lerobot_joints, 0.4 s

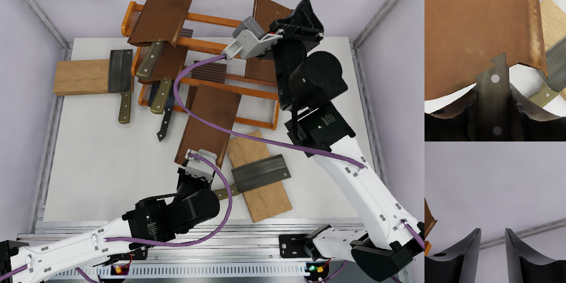R joints 31 89 93 6 26 -76, 454 -159 479, 99 8 15, -12 -34 93, 30. L joints -71 72 56 -26 -43 -29, 203 32 188, 82 -30 -49, -35 -93 -2, 29. Camera 56 15 885, 31 -2 -95, -1 -100 1
{"right_j1.pos": 30.8, "right_j2.pos": 88.5, "right_j3.pos": 92.6, "right_j4.pos": 6.0, "right_j5.pos": 26.0, "right_j6.pos": -75.7, "right_grip.pos": 32, "left_j1.pos": -71.5, "left_j2.pos": 71.5, "left_j3.pos": 55.8, "left_j4.pos": -26.1, "left_j5.pos": -43.3, "left_j6.pos": -29.3, "left_grip.pos": 31}

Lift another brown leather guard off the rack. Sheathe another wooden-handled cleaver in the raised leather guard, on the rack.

{"right_j1.pos": 31.0, "right_j2.pos": 88.6, "right_j3.pos": 91.1, "right_j4.pos": 5.7, "right_j5.pos": 27.5, "right_j6.pos": -76.7, "right_grip.pos": 32, "left_j1.pos": -70.6, "left_j2.pos": 73.3, "left_j3.pos": 59.2, "left_j4.pos": -26.2, "left_j5.pos": -49.2, "left_j6.pos": -30.7, "left_grip.pos": 0}
